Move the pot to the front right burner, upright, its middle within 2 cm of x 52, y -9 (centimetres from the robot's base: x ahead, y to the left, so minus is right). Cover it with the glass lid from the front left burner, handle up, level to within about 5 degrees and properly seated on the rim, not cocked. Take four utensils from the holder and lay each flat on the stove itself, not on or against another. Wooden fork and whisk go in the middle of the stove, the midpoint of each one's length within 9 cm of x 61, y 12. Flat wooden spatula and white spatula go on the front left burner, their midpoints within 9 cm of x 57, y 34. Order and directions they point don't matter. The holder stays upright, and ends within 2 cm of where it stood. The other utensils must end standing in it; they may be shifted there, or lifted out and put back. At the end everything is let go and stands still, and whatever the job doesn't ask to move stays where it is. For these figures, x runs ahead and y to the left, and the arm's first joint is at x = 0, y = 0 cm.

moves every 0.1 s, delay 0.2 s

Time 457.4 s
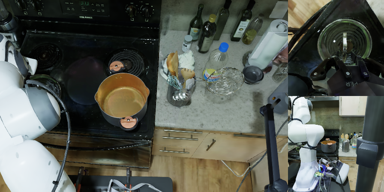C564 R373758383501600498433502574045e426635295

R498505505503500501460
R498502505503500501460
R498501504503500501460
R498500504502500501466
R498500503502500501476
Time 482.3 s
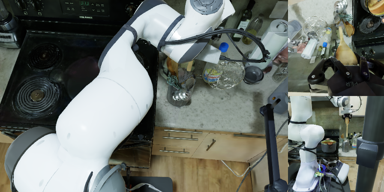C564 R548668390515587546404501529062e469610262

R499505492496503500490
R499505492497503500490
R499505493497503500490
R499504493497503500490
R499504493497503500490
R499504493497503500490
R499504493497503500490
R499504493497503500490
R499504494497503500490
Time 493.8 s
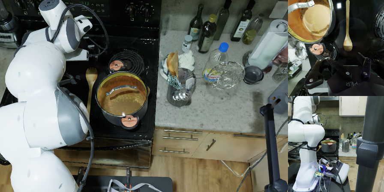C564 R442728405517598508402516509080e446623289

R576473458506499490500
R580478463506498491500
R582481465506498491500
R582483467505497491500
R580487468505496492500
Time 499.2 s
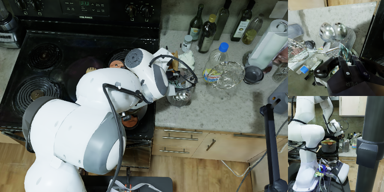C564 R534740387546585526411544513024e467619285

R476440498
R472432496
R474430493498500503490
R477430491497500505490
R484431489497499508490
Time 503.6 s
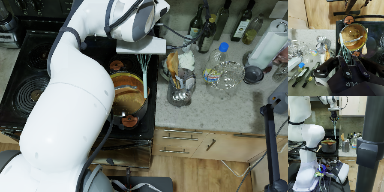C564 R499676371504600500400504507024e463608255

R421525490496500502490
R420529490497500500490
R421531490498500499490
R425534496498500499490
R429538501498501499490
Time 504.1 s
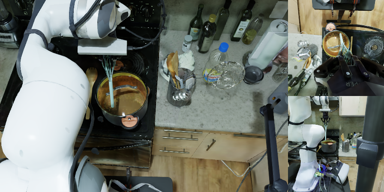C564 R468682368499599490400499501024e460608255

R437545510495502499490
R442552519492502498490
R449561530488503498490
R452565540486503498490
R454567546484504498490
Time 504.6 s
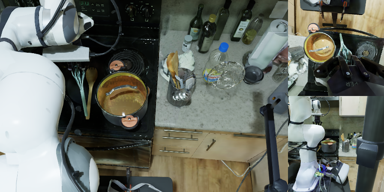C564 R440695367499598482400498496024e455610262

R456567547482504497490
R458564547482503497490
R459562547482503496490
R469558546487503496490
R479555545491504496490
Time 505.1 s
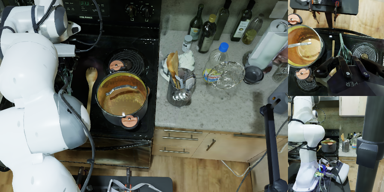C564 R422718378499592462400497495024e446624290

R490551545497504496490
R497546545502504497490
R500541547507505497490
R502538549512505497490
R503541550515505497490
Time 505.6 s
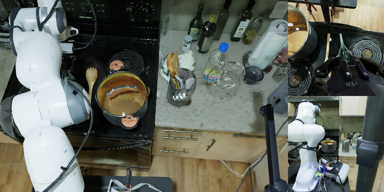C564 R414738391500589454400497494024e440646310

R504545550518504497490
R505548547519504497490
R507551544519503496490
R509551535518503496490
R510549529517503495490
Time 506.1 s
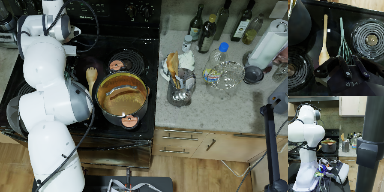C564 R412752406497595469400496496024e439654314

R511545522516502495490
R511540517515502494490
R511534512513501494490
R511529509512501494490
R511519506509501494490
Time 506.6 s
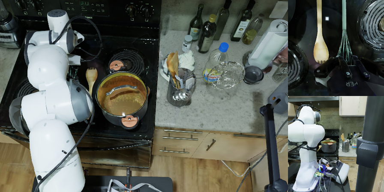C564 R412769415495599485400495498024e439658316

R512511504507501494490
R512506503505501494490
R512503503504501494490
R512503503504501494490
R512503502504501495490
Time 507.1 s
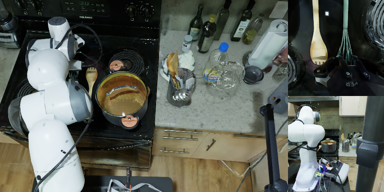C564 R411774416495599491400495497024e438658315

R512503502504502495490
R511503501503502495490
R511502501503501495490
R511502501503501495490
R511502501503501495490
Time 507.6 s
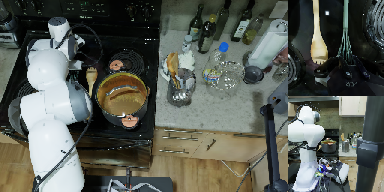C564 R412774416496600492400495497024e438658315

R511502501503501495490
R511502501503501495490
R511502501503501495490
R509502500503502495490
R506501498502502497490
R503499497
R502497497
R502497497
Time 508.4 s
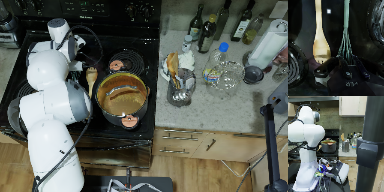C564 R414775417499600494400499498023e438658315

R502497497
R501496497
R501496497
R501496497
R501496497
R501496497
R501496497
R500497498
R500498499
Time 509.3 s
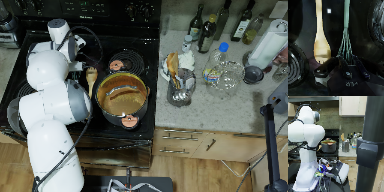C564 R415775417500600495400499498023e438657315

hold
hold
hold
R499500500500500499527
R499500500500500500527
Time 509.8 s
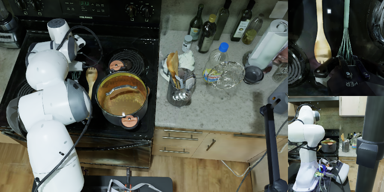C564 R415775417500600495400500498023e438656315

R499500500500500500527
R500500500500500500519
R500500500500500500510
hold
hold
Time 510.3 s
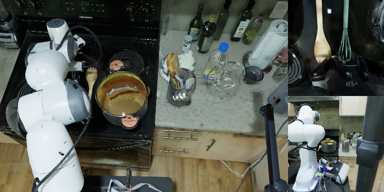C564 R415774417500600495400500498049e438656315

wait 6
R500485501
R500469502
R505452499500501499500
R510440493500502499500
R523435480502504497500
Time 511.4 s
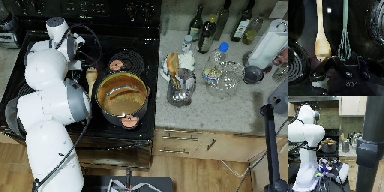C564 R414771418500600496400500498050e438654313

R535434469504506496500
R544436458505507495500
R548437453507508495500
R549438450508509495500
R549440449508509495500
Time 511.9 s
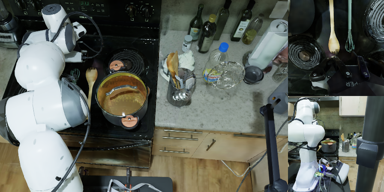C564 R425748415505600502400504505050e441637303

R552444452508508495500
R554448455509508496500
R559456461509507496500
R563462465509507496500
R569468470509507496500
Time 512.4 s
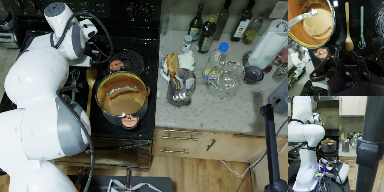C564 R446726401513598512402511517050e449618283

R573473474508507496500
R576475478508507496500
R578476481508507496500
R578476487509506496500
R578476492509506496500
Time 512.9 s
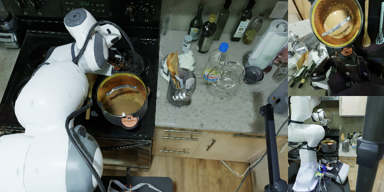C564 R474715391521596520405514528050e457611267

R578477501508505495490
R579477508507505495490
R580478516507504495484
R583477524506503494492
R575487530505502494490
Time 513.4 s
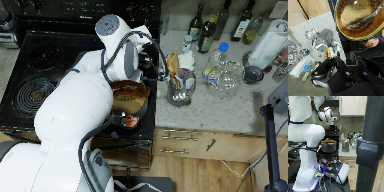C564 R503708387527592527410514540039e463609261

R565499534503502495500
R545515534502500497500
R531525534
R520524530
R516520526
